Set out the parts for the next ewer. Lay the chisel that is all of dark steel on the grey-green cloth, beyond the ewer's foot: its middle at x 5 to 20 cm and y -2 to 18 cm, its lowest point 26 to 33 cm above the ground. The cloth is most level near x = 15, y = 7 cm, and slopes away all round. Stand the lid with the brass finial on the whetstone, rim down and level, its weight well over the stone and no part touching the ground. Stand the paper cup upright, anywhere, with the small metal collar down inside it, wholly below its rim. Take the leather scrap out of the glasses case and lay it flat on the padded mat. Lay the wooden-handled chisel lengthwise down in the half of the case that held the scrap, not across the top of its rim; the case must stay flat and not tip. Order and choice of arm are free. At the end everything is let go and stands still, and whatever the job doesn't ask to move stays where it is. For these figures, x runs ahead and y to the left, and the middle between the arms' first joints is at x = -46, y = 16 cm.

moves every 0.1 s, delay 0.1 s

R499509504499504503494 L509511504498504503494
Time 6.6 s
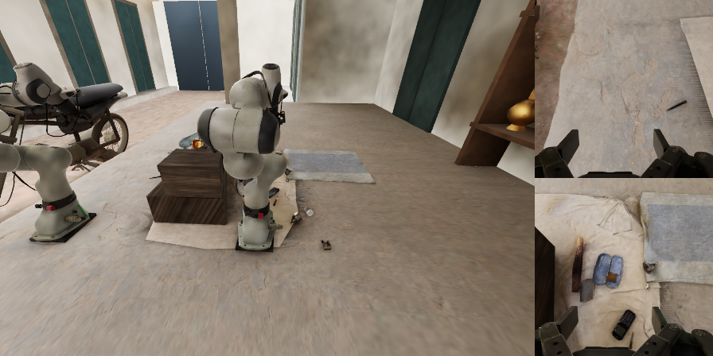C530 R503590543502587550600498498088e481547392 L241590553505586550600497495088e248548400

R498517508497509505494 L518522508496507506494
R497525513496513507495 L527532513494511508494
R497521513497512506500 L524527513495510507500
R497522515497513507494 L525529515495511508494
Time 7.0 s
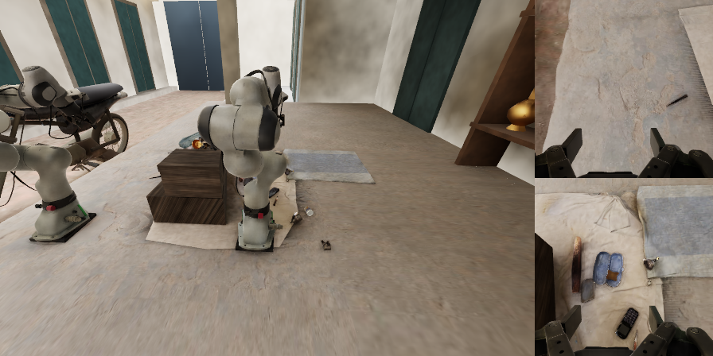C530 R503595544502588548600502492082e481545394 L245596554504588547600501491082e248546403

R497523516497514508494 L524529516495512509494
R498525516496516509494 L527532517494513510495
R498520513497513507500 L520526514495510508500
R498521514497514506494 L521527514495511508494
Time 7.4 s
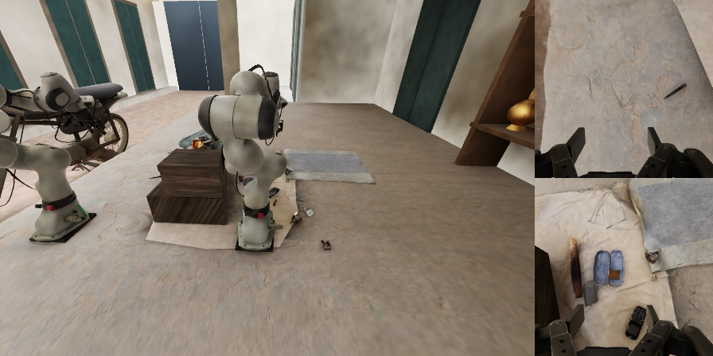C530 R502602548502590544598508480076e480539400 L253605558502591541598506481076e246539410

R498522515497515507494 L522528515495512509494
R497525516496517508494 L525531517494514510494
R498521513497514506500 L520524515495511508500
R499522514497514506493 L522525517494511508495
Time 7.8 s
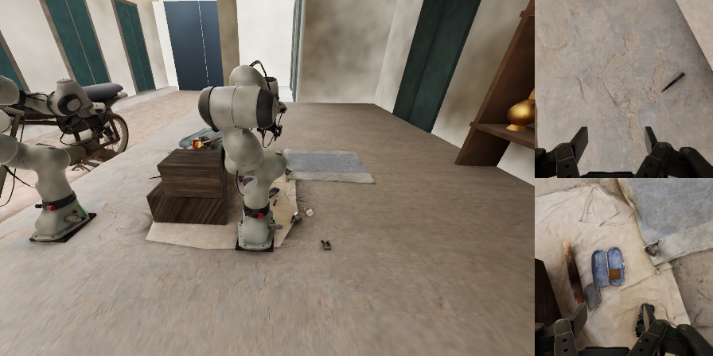C530 R501608551502592540594512467070e479534407 L260614560500593536595511471070e246532419

R498523516497515506494 L523526518494512508495
R498525517497517507494 L527529520494514509495
R498520515497514506500 L522523518495512507500
R498522515497514506494 L523525519494512507500
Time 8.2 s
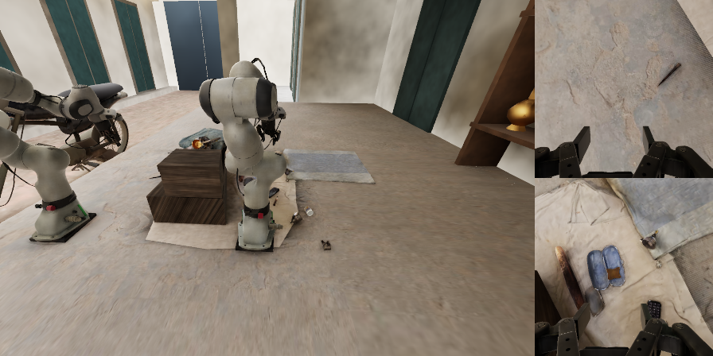C530 R500616554502593537588516455064e478529414 L267623563498595531591515461065e247526430

R498522517496515506494 L524527519494513507500
R497523519496517507495 L527530521493514507500
R498517517497514506500 L522524518495512506500
R498518519497514506500 L524526519494512506500
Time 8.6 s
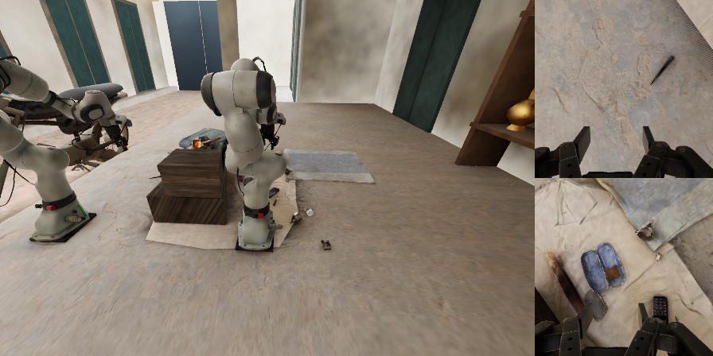C530 R499623557502594533580518443058e478525423 L273632567496597525586516451065e249521443

R498520520497515506500 L525528520494513506500
R497523522496517506500 L528531521493514507500
R497518519497514505500 L523525518495512505500
R497520520497514505500 L524528519494512505500
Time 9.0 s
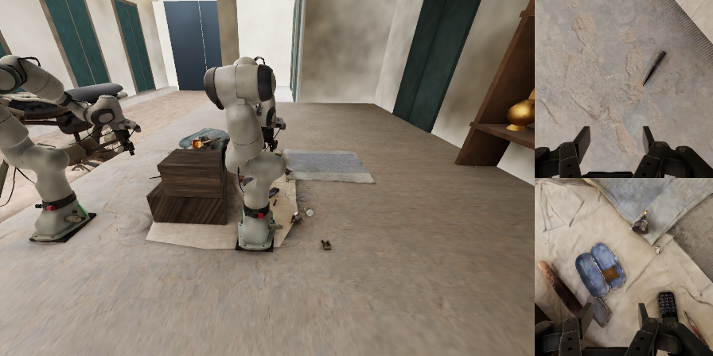C530 R499630560502596529571519432058e478522432 L280640570493598519579517441065e252519457

R497521521497515506500 L525530520494513505500
R497523522496517506500 L527533521493515506500
R497518519497514505500 L523526518494513505500
R497520520497515505500 L524529518494513504500
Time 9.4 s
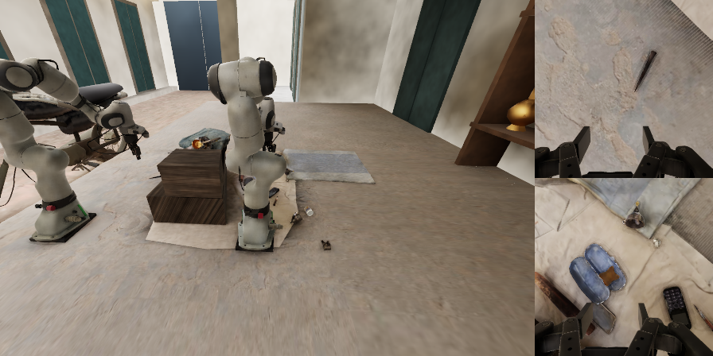C530 R498637563503597525561518423058e479520442 L287649573491599513572516432065e255519471

R497521521497516505500 L525530519493514505500
R496524522496517505500 L526533520492515505500
R497519519497514504500 L521526517493512505500
R498521520497514504500 L522529517492513505500
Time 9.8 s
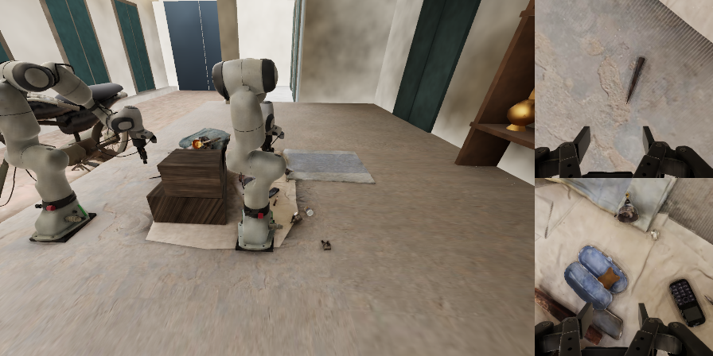C530 R497644566502598521549518414058e481519452 L294658577490599507563512423065e258522485

R499523520496515504500 L522531517492514505500
R499526521496517504500 L525534518491516505500
R500520519497513502500 L519527515493512505500
R500523520496515502500 L519530515492514505500
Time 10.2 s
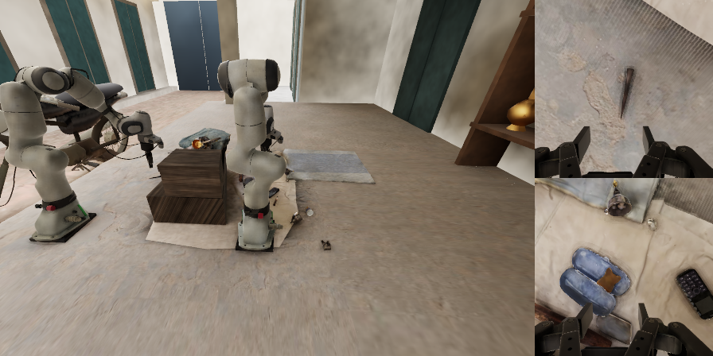C530 R495651570500599517535516408058e483519462 L301667580488599501554507416065e262527498

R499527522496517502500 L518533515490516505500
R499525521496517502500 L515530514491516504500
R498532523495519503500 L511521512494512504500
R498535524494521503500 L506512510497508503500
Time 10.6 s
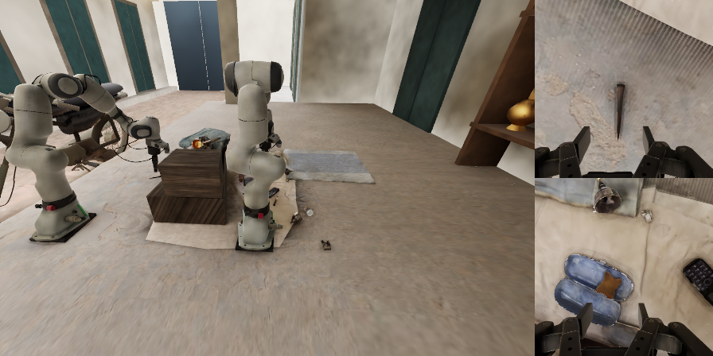C530 R494658573501599513520512403058e487521472 L306676582485599494543501410065e265533508

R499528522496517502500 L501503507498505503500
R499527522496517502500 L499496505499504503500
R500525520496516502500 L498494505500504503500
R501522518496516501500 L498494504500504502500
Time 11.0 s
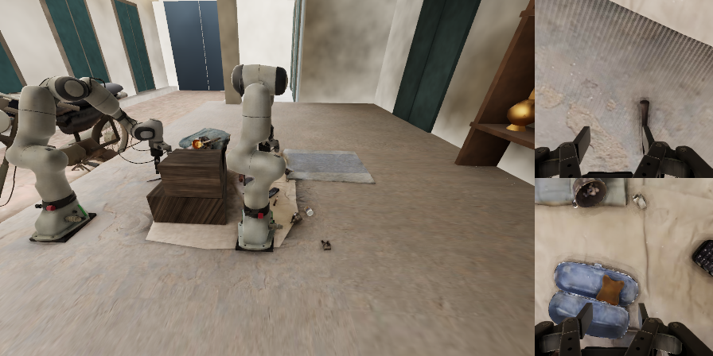C530 R493667577500600507502507400058e492524483 L307679583484598492540499408065e267537512

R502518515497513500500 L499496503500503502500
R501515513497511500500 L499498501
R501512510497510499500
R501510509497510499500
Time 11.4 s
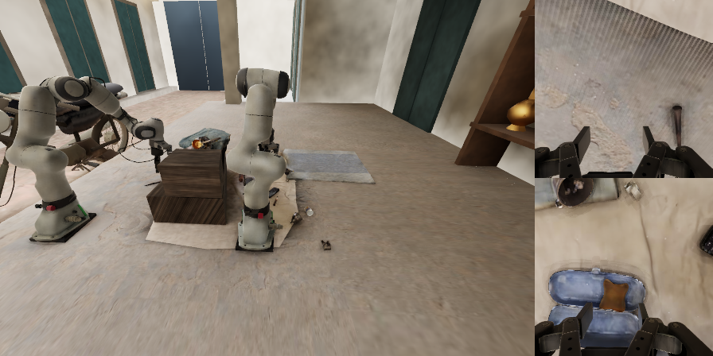C530 R493673580499600504489504401058e494527490 L307678584482598492538499407065e267537512

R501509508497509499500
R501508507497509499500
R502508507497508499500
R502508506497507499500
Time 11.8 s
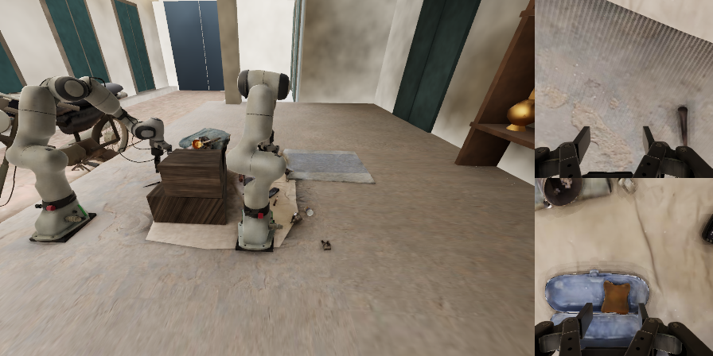C530 R492676581499600502481502402058e495529494 L307678584482598492537499407065e267537512

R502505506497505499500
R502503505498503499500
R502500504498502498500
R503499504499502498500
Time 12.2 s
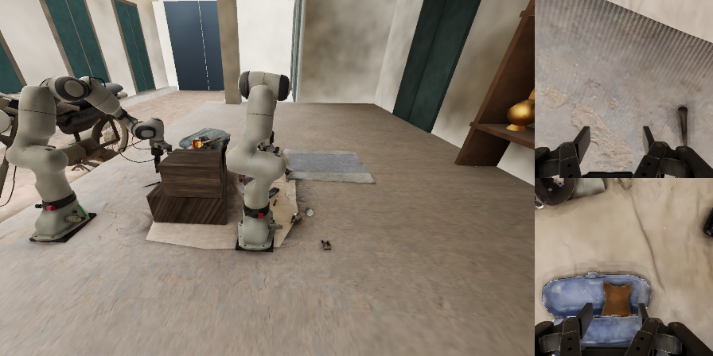C530 R492678582498600501477501403058e495531496 L307678584482598492537499407065e267537512

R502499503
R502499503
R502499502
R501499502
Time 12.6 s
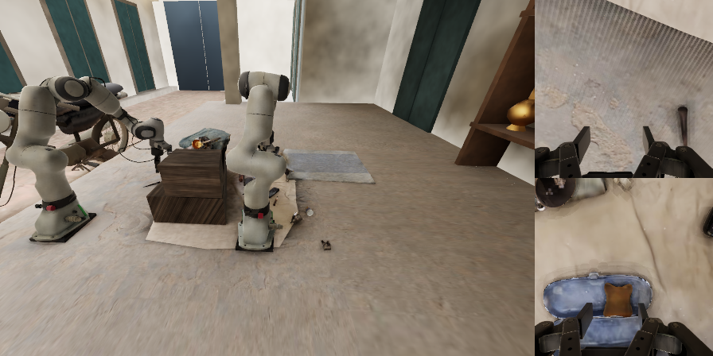C530 R493678582500600501476501403058e495531496 L307678584482598492537499407065e267537512

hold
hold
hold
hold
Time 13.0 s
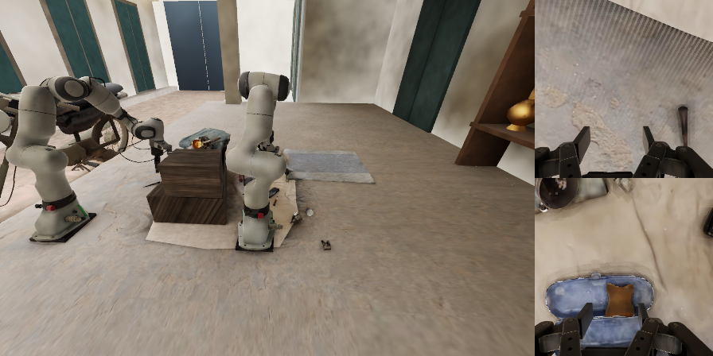C530 R493678583500600500475500403058e495531496 L307678584482598492537499407065e267536512

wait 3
L502497485500497499500
L504493471501494499500
L505491463501492499500
L508486454501491499500
L508483452501490498500
L508482454501490498500
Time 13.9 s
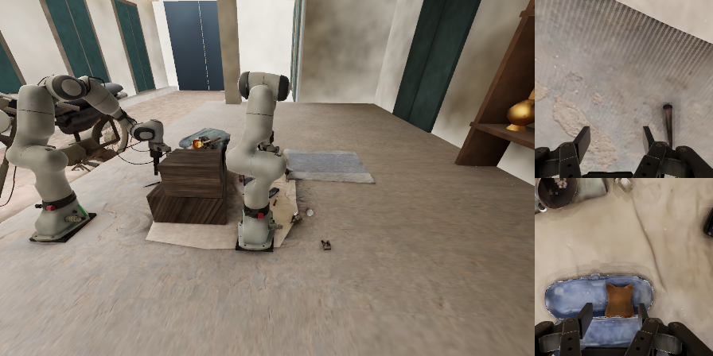C530 R493678583500600500475500403058e495531497 L308679576481598490542499409065e267535509

L506484464502491497500
L504490470502492497500
L504495474501492497500
L504498475501492497500
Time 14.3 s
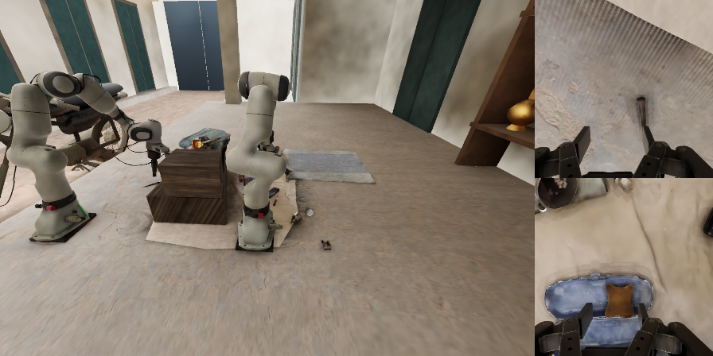C530 R493678583500600500475500403058e495531497 L309677567481598490546500411065e267531503

L505499478501492497500
L506498480501493497500
L506496482501493497500
L506495483501494497500
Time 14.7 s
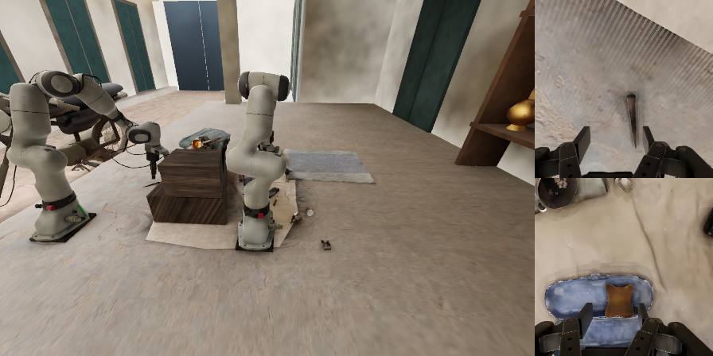C530 R493678583500600500475500403058e495531497 L309679563481598490550500413065e267530502

L505495483501494497500
L505494484501494497500
L505493487501494497500
L505492489501495497500
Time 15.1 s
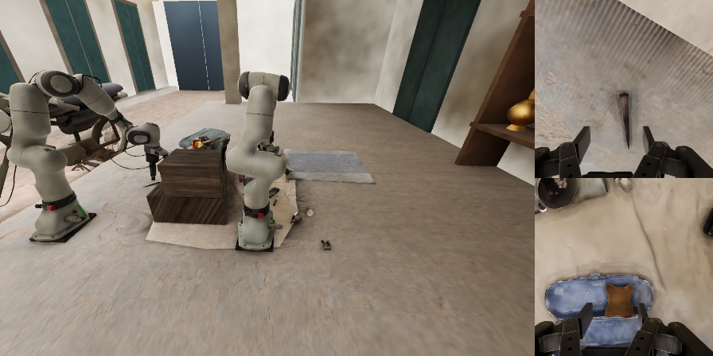C530 R493678583500600500475500403058e495531497 L309680560482598489552500414065e267530502

L505492492501496497500
L505492492501496497500
L505492492501496497500
L504492492501496498500
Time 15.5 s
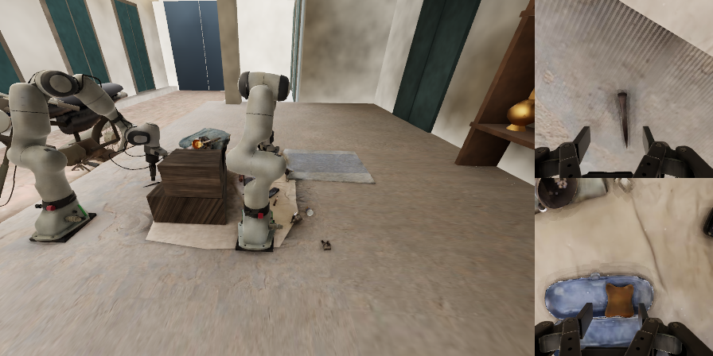C530 R493678583500600500475500403058e495531497 L310680559482598489552500415065e267530501

L503492494501497498500
L501493496
L501496498
hold
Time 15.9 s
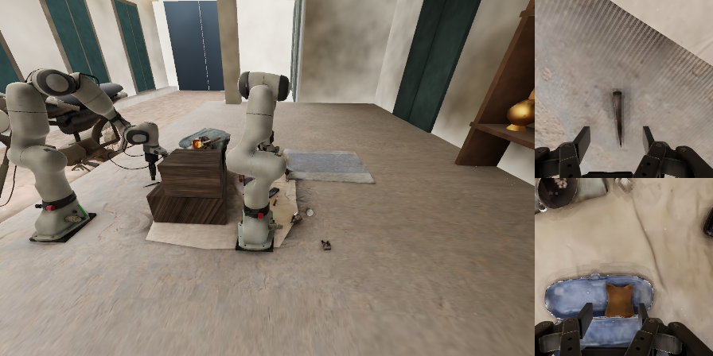C530 R493678583500600500475500403058e495531497 L311678558484598490555500416065e267528499

hold
L501503501
L501503501
L501503501
L501503501
L501503501
L501503501
L501503501
L501503501
R502506499499501500500 L500512501499499500500
R503511498499502500500 L500518501499498500500
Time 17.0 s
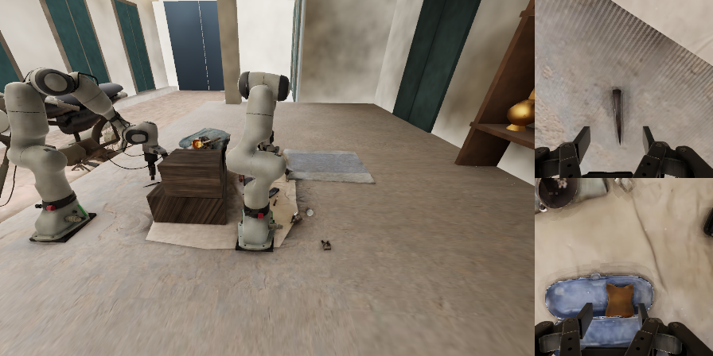C530 R493678583500600500475500403058e495531497 L310677557484598490555500417065e267528498

R504514498499503500500 L499522501
R504515498 L498519502500498501500
R503518499 L497516503
R502519499 L497513505
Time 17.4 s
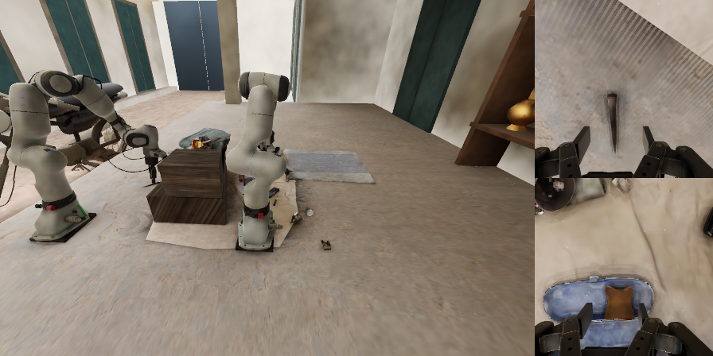C530 R494679582500600500474500404058e495532497 L311683556486598488557498418065e268530502

R501519500 L497511506
R501518500 L497510507
R501518500 L497510507502501502500
R501517501 L497510508502502502500
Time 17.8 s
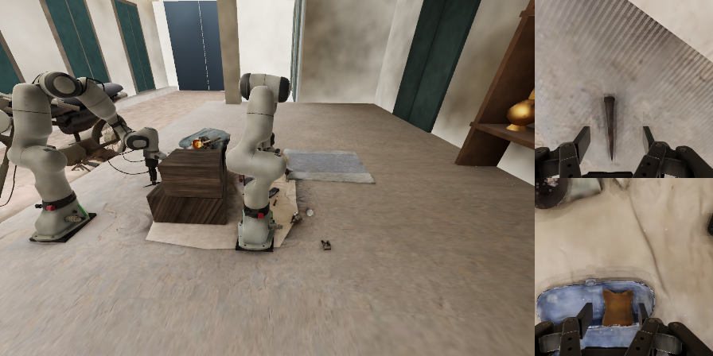C530 R494682582500600500473500404058e496533499 L311686555487598487559497419065e268532504

R501516501 L497509508502502502500
R501514501 L497507508502502503500
R501511501 L497504508502502503500
R501509502 L497502509503502503500
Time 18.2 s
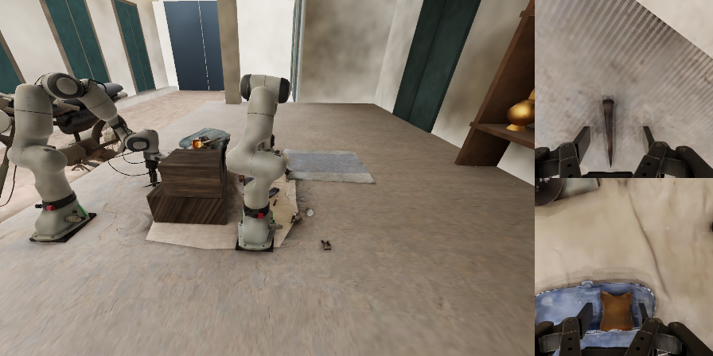C530 R494685582500600500473500404058e496534501 L310689555487598486559496419065e269533506

R502508502 L497500509503502502500
R502508502 L497500509503502502500
R502508502 L496500508502502502500
R501507502 L497500506502502502500
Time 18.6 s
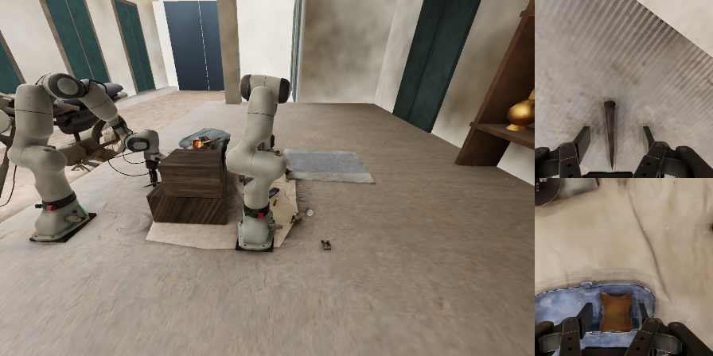C530 R494685582500600500473500404058e496534501 L310689556486598487558498419065e269533506

R500505502 L499500504
R500503503
R500501502
hold
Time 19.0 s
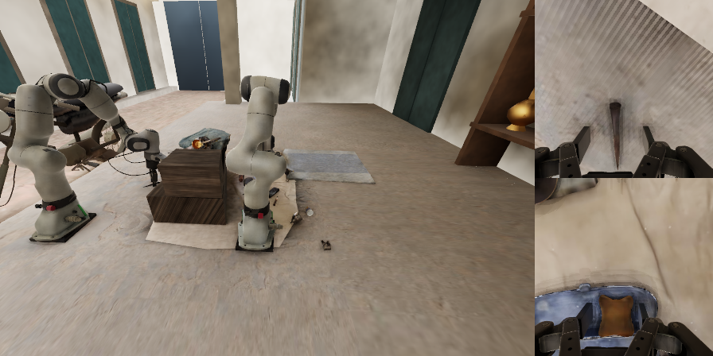C530 R494687582500600499473499404058e496535502 L310689557485598489557500418065e269533506

hold
hold
hold
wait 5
R500499499500500500460 L499499500500500500460
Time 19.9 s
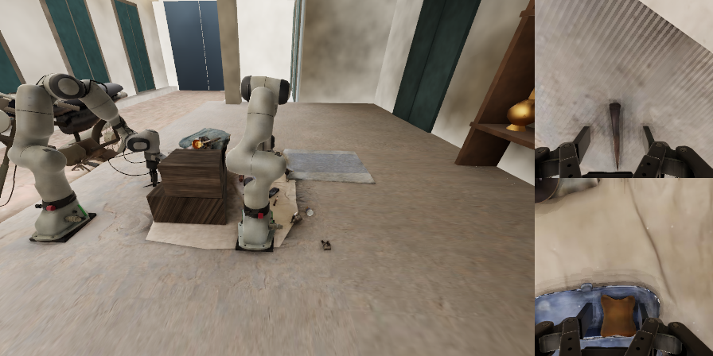C530 R494687583500600499473499404058e496535503 L310689557485598489557500418065e270533506

R500499499500500500460 L499499500500500500460
R500499499500500500460 L499499500500500500460
R500499499500500500460 L499500499500500500460
R500499499500500500460 L498502498499500500470
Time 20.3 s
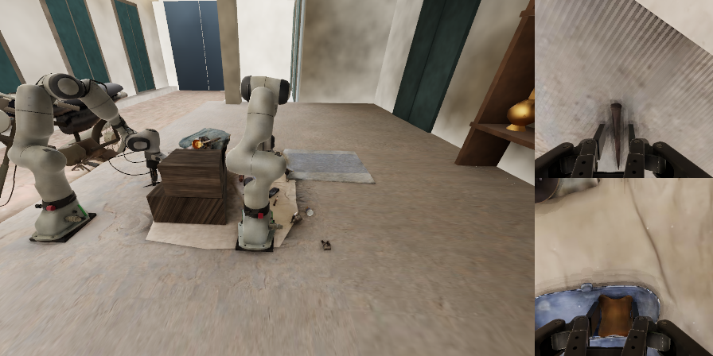C530 R494687583500600499473499404041e496535503 L310689557484598489557500418027e269533506

R500499499500500500460 L498502498499500500478
L498503497499500500492
L498502497499500500492
L498502497499500500492
L498502497
L498502497
L498502497
L498502497
L498502497
L498502497
L498502497
L498502498
L498502498
L498502498
L498502497
L498502497
L498502497
L498502497
L498502498
L498502497
L498502497
R503477501 L499482500500508498492
R506455503500498500490 L499461503500516496492
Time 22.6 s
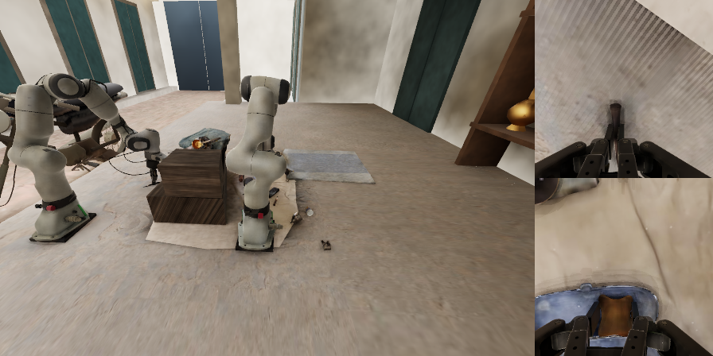C530 R494687582500600499473500404041e496535502 L310688557484598489557500418008e269533506

R517450510500497500490 L500447504501520496492
R525453516500496501490 L502435507502519495492
R532463521500495502490 L504429506503518495492
R523481519500496503490 L504443502503513496492
